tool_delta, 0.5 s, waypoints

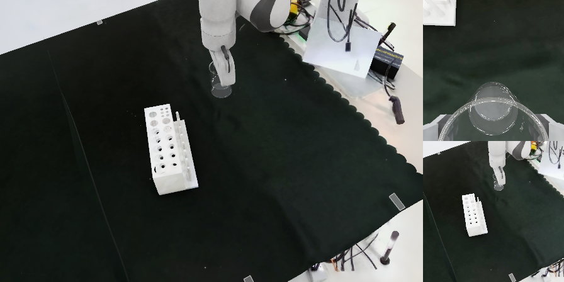R -4 657 733, 1 100 0, -23 0 97, 66. Camera 756, -4 80 59, 100 5 0

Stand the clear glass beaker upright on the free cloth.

R505504517500501503496
